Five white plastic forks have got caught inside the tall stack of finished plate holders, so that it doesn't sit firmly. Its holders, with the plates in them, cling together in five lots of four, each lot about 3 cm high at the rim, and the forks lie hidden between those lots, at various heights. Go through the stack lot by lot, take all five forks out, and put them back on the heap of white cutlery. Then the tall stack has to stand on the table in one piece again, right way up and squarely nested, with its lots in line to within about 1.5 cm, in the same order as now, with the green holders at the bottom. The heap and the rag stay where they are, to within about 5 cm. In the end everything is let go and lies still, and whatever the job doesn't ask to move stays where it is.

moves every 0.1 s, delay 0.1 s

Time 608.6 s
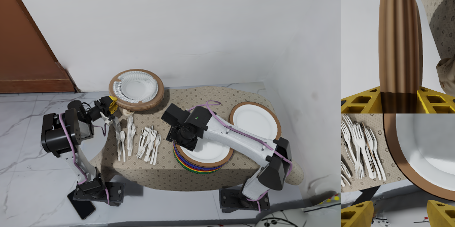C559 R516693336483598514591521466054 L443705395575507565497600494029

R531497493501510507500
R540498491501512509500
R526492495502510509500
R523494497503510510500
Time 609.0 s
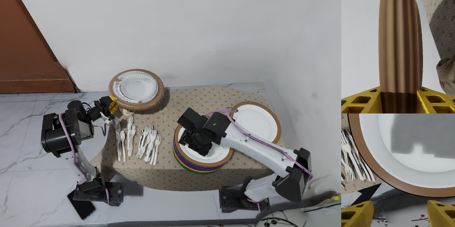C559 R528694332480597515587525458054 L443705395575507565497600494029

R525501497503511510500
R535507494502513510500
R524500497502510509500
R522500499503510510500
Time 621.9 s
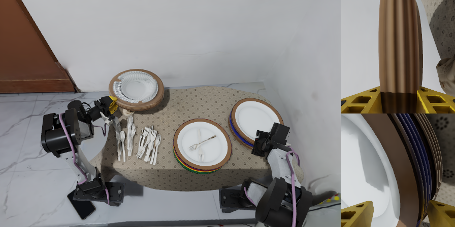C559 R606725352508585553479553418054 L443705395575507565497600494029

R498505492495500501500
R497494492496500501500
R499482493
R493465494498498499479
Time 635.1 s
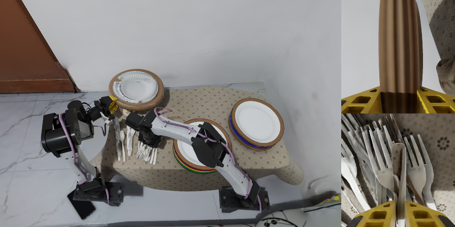C559 R481734354496599511590509457008 L443705395575507565497600494029

R497497502
R500497501
R502497500
R502497499
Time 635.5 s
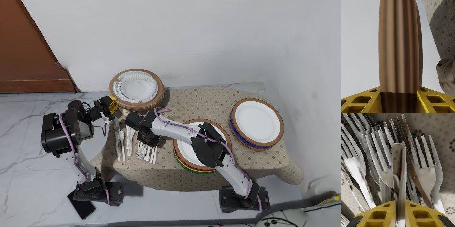C559 R480734354494599512590511458008 L443705395575507565497600494029

R503497499
R503497499
R502497499
R502497499
R502497499
R501497500
R501497500
R500497500
R499497501500501501520
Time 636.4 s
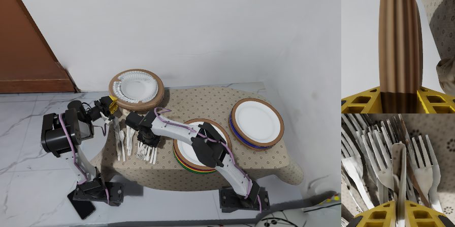C559 R480734354495599511590509458012 L443705395575507565497600494029

R499497501500501501520
R499497501500501501513
R498497501
R498497500
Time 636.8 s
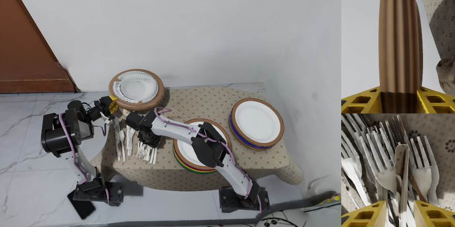C559 R481734354495599511590509457027 L443705395575507565497600494029

R498497500
R499487500
R500477500
R507459501500499501506
R514444502500498501506
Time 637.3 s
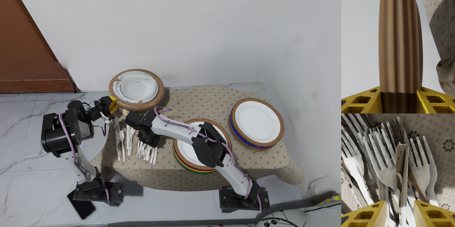C559 R481730354495599511590509457030 L443705395575507565497600494029

R527446503500493500500
R536456504500489499500
R542471503499486496500
R545484501498484494500
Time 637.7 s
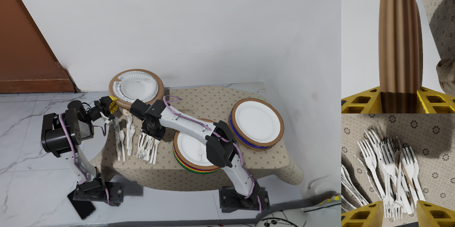C559 R490713357492599513592512462033 L443705395575507565497600494029

R543490500497482494500
R542490499497481495500
R542489498498481497500
R543490496499481497500
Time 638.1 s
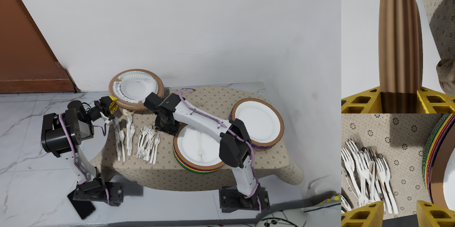C559 R504709358496599510596506474033 L443705395575507565497600494029

R543493494499481497500
R541497493499483498500
R541502491499485498500
R540505490499487499500
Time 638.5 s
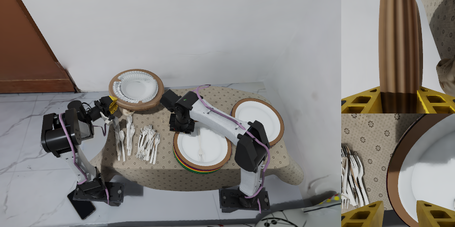C559 R519706355499600507599502487033 L443705395575507565497600494029

R535506491500488500500
R529507492500489501500
R522508494501490501500
R517508495501491501500
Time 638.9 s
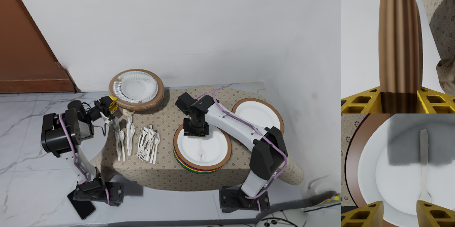C559 R533708351500600506600501496033 L443705395575507565497600494029

R513508496501492501500
R507506498501494502500
R505505499500495502500
R504505499500496502500
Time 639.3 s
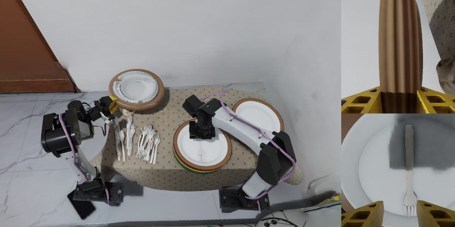C559 R536709350499600506600501500033 L443705395575507565497600494029

R506506498500496501500
R506506497500496501500
R506506497500496501500
R506506497500496501500
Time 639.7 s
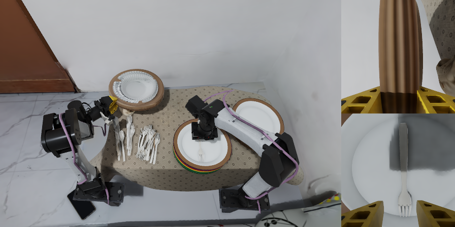C559 R539709349499600506600501501033 L443705395575507565497600494029

R504505498500497501500
R501504499501497501500
R499504500
R499504500
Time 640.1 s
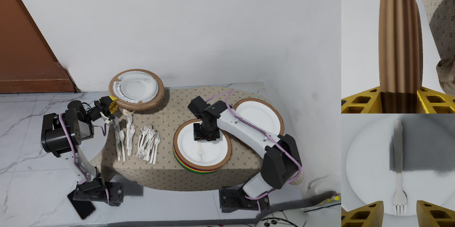C559 R540709349499600506600501502033 L443705395575507565497600494029

R498504500
R498504500
R499503500
R499502500
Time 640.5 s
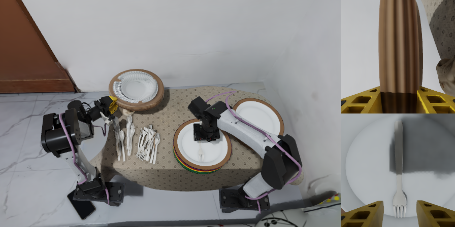C559 R540710349499600506600501503033 L443705395575507565497600494029

hold
hold
hold
hold
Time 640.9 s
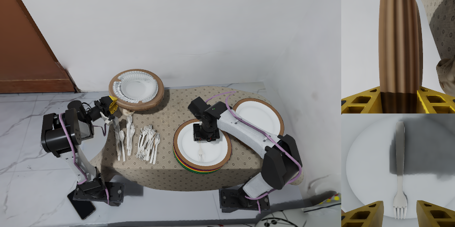C559 R540711349498600507600502504033 L443705395575507565497600494029

hold
R500513499
R501523500
R501522500
R498520504
R496518506
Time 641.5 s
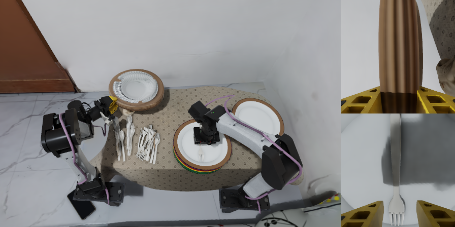C559 R541716347499600506600501504033 L443705395575507565497600494029

R497520505
R498519504
R498518504
R498516503
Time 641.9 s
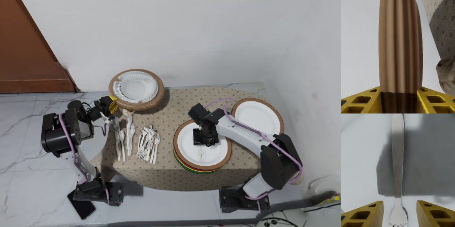C559 R540720348497600508600503504033 L443705395575507565497600494029

R499516502
R499516502
R500517501
R500516501
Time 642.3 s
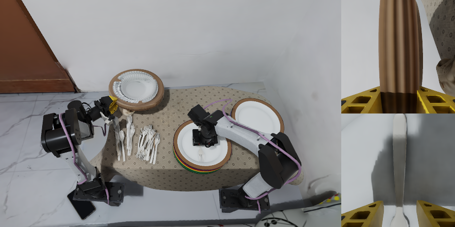C559 R540723349497600508600503504033 L443705395575507565497600494029

R500513501
R500510501
R500509501
R501509500497500498500
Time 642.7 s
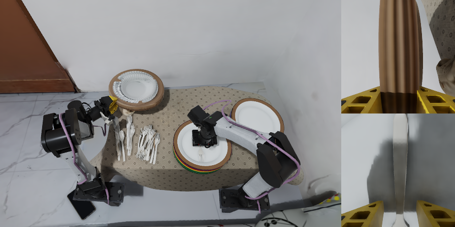C559 R540724349496600509600503505033 L443705395575507565497600494029

R501508500497500498500
R501508499497500498500
R501506500
R501504500
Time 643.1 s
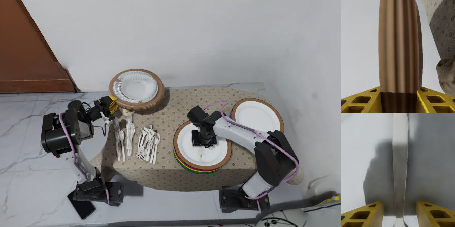C559 R540725349497600507600502505033 L443705395575507565497600494029

R501504500
R501504500
R501504500
R501503500
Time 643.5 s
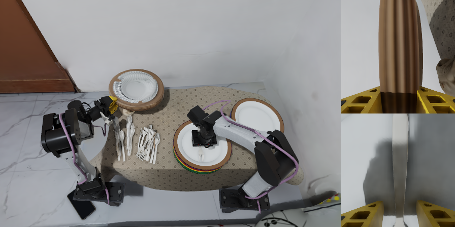C559 R540725349497600507600502505032 L443705395575507565497600494029

R501503500
R501504500
R501503500
R501503500
R501503500
R501502500500501499494
R501501500500501499494
R501501500500501499489
R501501500500501499489
R501501500500501499489
